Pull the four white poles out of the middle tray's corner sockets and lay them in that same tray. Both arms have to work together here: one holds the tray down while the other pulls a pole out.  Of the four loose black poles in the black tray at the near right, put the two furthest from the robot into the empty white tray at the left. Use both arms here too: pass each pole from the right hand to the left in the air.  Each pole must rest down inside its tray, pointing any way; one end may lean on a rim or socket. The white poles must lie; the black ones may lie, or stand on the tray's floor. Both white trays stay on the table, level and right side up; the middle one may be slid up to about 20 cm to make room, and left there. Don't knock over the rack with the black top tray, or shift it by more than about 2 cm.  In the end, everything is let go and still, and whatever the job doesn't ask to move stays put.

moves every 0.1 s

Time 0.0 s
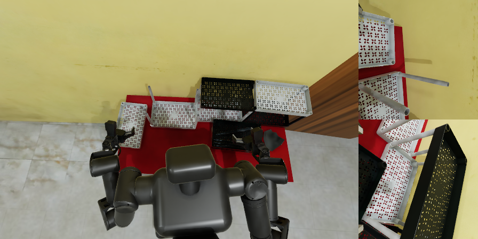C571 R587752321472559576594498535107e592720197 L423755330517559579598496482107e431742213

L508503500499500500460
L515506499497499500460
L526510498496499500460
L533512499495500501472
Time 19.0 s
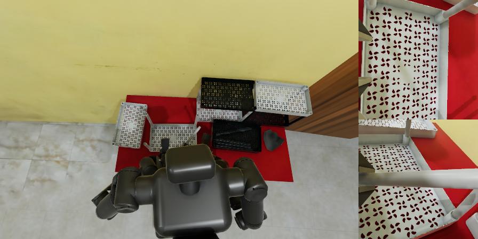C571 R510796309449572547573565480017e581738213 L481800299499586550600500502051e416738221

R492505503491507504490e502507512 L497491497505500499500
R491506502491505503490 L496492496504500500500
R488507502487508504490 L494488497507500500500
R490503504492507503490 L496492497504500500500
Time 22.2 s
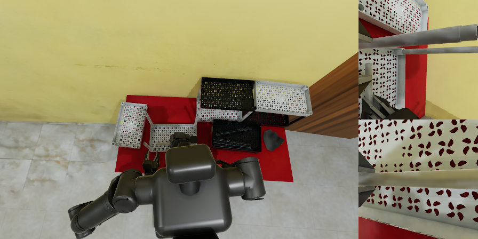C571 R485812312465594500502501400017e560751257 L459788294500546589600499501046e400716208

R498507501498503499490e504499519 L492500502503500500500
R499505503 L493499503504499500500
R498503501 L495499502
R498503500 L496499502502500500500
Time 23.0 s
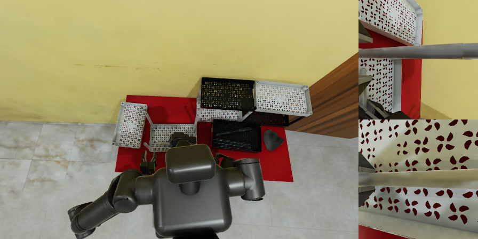C571 R484816313466594500500500400017e562750265 L455788295499540591600500501046e400716208

R499505500 L495499503503499500500
R498503500e503498510 L497498503
R498503500499501500514e503498511 L496498503502500500500
R500503502501500499512 L495498503503500500500
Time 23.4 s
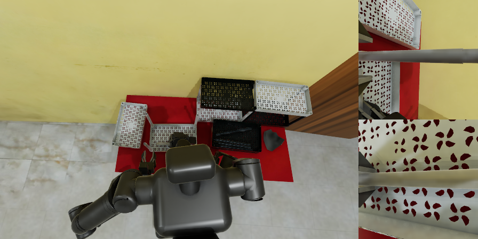C571 R484817313466594499500499400022e563750268 L453789295499538592600500501046e401716208

R499505501501500500510 L494499503504500500500
R498506499 L494499503503499500500
R499504499e502499507 L496499503
R500503498e502499507 L499498503
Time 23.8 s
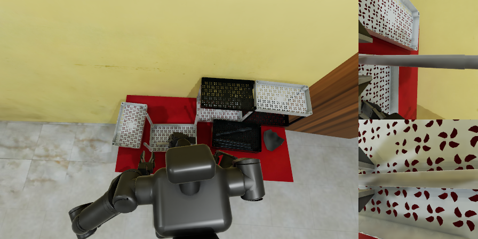C571 R483818313465594500500500400028e563750268 L452789295499536593600500501046e401716207

R503503498 L499497503
R503503498 L499497503
R503503498 L499498503
R502503498 L499498503
R502503498 L499497503
R502503498 L499497503
R502503498 L499498503
R502503498 L499498503
R502503498 L499497503
R502503498 L499497503
R502503498 L499498503
R502503498 L499499508
R502503498 L499500512502500500500
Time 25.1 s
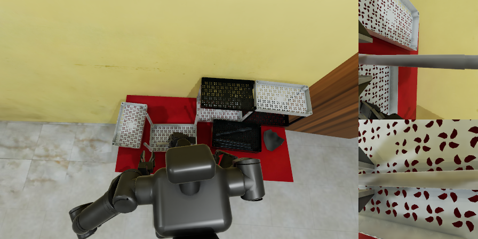C571 R483818313465594500500500400028e563749269 L452789296499536593600500501046e401717208

R502503498 L499503519503500501500
R502503498 L498505524503499502500
R502503498 L498502521
R502503498 L499500515
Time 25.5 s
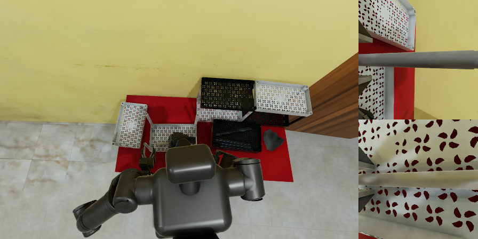C571 R483818313465594500500500400028e563749269 L452791303499533594600502501046e404721209

R502503498 L499500509501500500460
R502503498 L499499505501499500460
R502503498 L499498503501499500466
R502503498 L498498503501499500483
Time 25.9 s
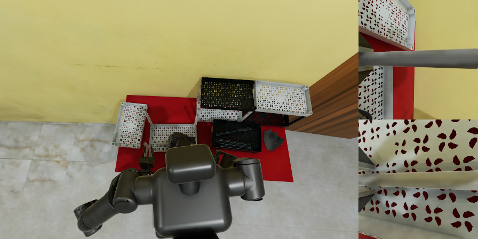C571 R483818313465594500500500400028e563749269 L452792304499533594600501501017e404722209

R502502499 L498498503501500500483
R502502499 L499498503501500500483
R502503499 L499493503
R502503499 L499488502
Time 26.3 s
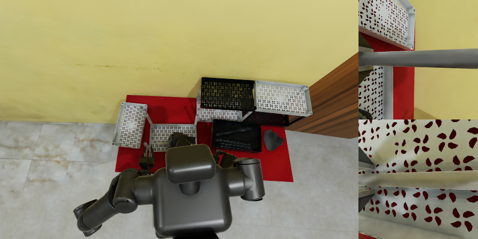C571 R483818313465594500500500400028e563749269 L452791304499533594600502500017e404721210

R502502499 L499482502
R503503499 L499477504
R503503500 L500477505
R503502500 L500479504
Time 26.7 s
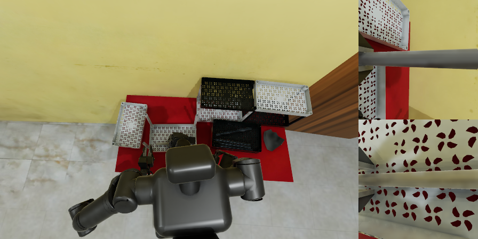C571 R483818313465594500500500400028e563749269 L452784304499533595600502501017e400717210

R503502499 L500481501
R503503500 L500481501e494490498
R503503500 L500486502e497493497
R503502499 L499491502
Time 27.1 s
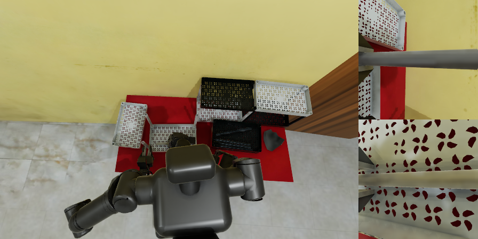C571 R483818313465594500500500400028e563749269 L452778303499533595600501501017e398714210

R503502499 L499494502
R503503500 L499496502
R502503500 L499498502
R503502499 L499498502
R503502499 L499498503
R502503500 L499498503
R502503500 L499498502
R502502499 L499498502
R502502499 L499498502
R502503500 L499498503
R502503499 L499498503
R502502499 L499498502
R502502500 L499498502
R502503500 L499498502
R502497499 L504502504497498495490
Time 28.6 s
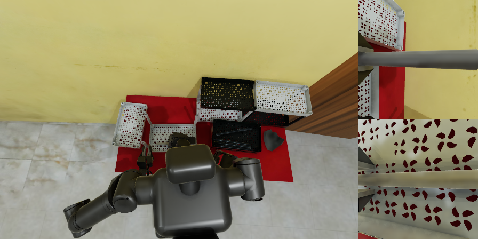C571 R483818313466594500500500400028e563749269 L452778304499534594600500501017e397713210

R502491499 L509505506493498489490
R501491500 L509502505495499491490
R499488503 L509502504496499492490
R500486503e505497513 L511506505493498489490
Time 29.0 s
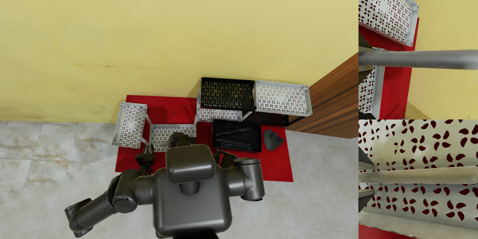C571 R485815312467594499499499400028e565749270 L455781305502542591599487504017e398715211

R499487503e505497513 L511505505494498489490
R502488506503498500500 L511503506494498489490
R506489505503497501500 L512505505492497488490
R506490505503497501500 L511503506494498490490
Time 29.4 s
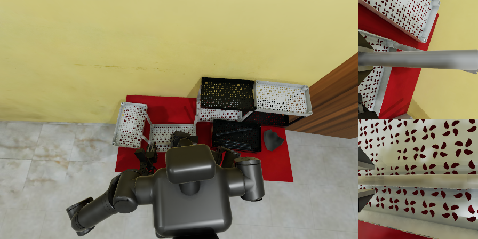C571 R487811314467594501501501400028e569748274 L459784307506552585595472510017e399717211

R507491505506494501500 L511504506494498491490
R507490505510491501500 L512505506493496489490
R506492504508493501500 L510502505495497491490
R505492503509491501500 L510503505494497491490
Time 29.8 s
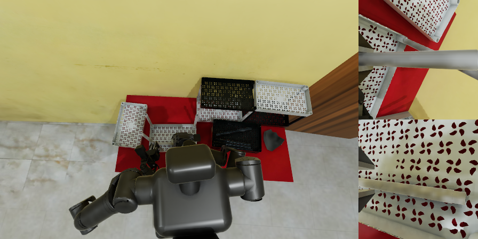C571 R490808315466594507512512401028e576748274 L463787308510559580590461518017e401720212

R507490506513489501500 L511505506492496490490
R507493504509492500500 L509501507495497492490
R506493503509491500500 L508502507495497493490
R506490505513488500500 L510505506492495491490
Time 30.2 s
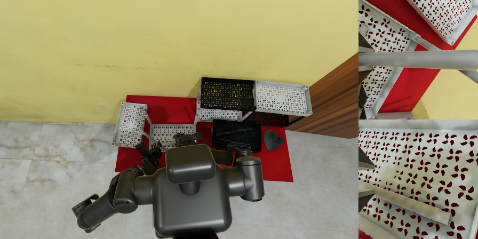C571 R494806317464592517525527407028e584746275 L467790309513566574583452528017e403723213

R506493503509492500500 L508502506494496493490e509509498
R505492503509492500500 L508501507495496493490e510510499
R507490505512489499500 L510504507492495491490
R506493503509492499500 L508503506494496493490
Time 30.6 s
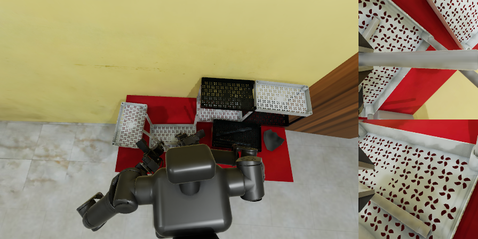C571 R498804319463589525537539416028e591743276 L471791311517572567575447538017e407727213

R505493503510492499500 L507502507495495493490
R506490504513489498500 L509506506491494492490
R506493503509492498500 L507503506494496494490
R505493503509492498500 L507502508494496494490
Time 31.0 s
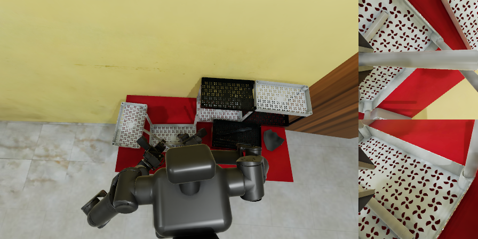C571 R501801320463586534547549427028e597741278 L475794312520577560567444549017e410731215

R507491505512490497500 L509506506491494492490
R506493503509492498500 L507503507494495495490
R505493503510492498518 L507504506494495495490
R507491504513490496518 L510506506491493493490
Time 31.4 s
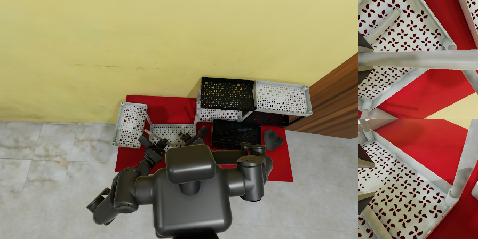C571 R504799322462582542556557440034e601738279 L478796313523581553559445559017e414735217

R506494502509493497512 L508504506493495495490e516512503
R506493502509493497500 L508503507494495495490
R507491504512491495500 L509506506491493494490
R506494503509493496500 L507504506493494495490
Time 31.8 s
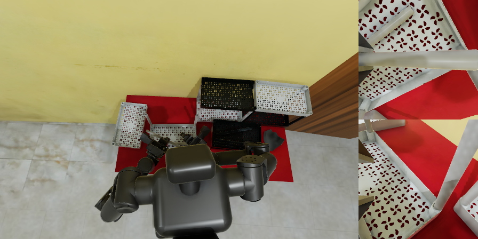C571 R508796323462577551567561457046e606734280 L482799315526586544548449572017e422741219

R505494503509493496500e508496498 L507503507493494495490
R507492505512491495500e510494497 L509506506490492495490
R507495503508494496500 L507503507493494496490
R507495504509494495500 L508503507493494496490
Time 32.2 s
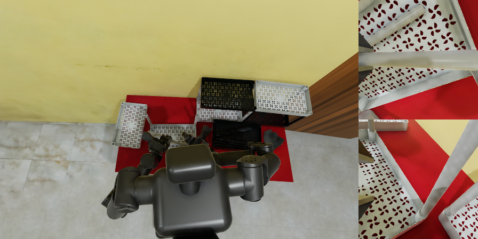C571 R511794325462572558574561473046e610732280 L485801317528589535538456582017e428745223

R507493506512492493500 L509506506490492495490
R507497504509494494500 L509503506493494496490
R507496505509494495500 L507504506493494497490
R508494506512493493500 L509506506490492496490
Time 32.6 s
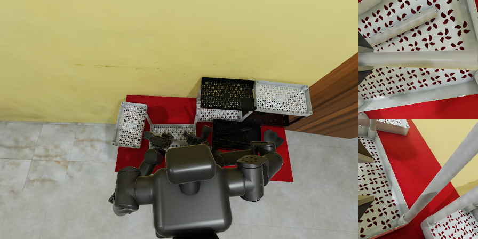C571 R514792327462567564581558487046e612730280 L488803318529592527529464589017e434748226

R507495506509495494500 L508504506493494496490
R506496504508495494500 L508503506493494497490
R508494507512493492500 L509506506489492497490e508505521
R507497505509495493500 L509503506492494497490e500503521
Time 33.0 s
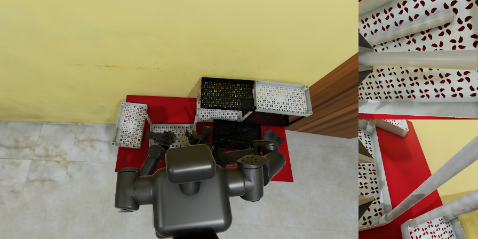C571 R518789329462560571586550503046e614728281 L492806319532593517517476596017e440750232

R508496505509496493500e505497497 L508504506493495498490
R508494506511494492500e506497496 L509507504490493498490
R508497505508496494500 L509504505492494498490
R507496506508497494500 L505505504494495498490e494500520
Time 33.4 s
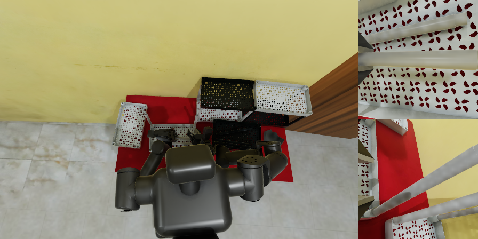C571 R521787332463553576591539516046e617726280 L495808321534594508507489599017e444752239

R506495506509497493500 L504508502493495498490e489499521
R507496505509497492500 L502508503494496500490
R504497503506497495500 L503504502496497500490
R504498503505498496500 L503504502e492498512
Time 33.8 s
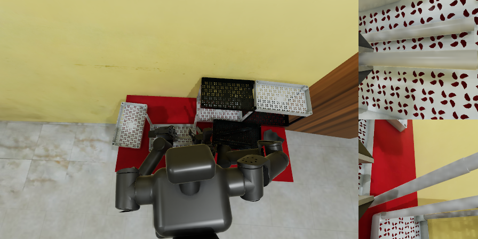C571 R524786333465548581593529523046e618725281 L496811321535594503501496600017e443751244

R504496504506498495500 L502506501498499499490e487497514
R504497504506498494500 L500506502
R504497504506498495500 L501505502499499500490
R503497503505498496500 L501505501
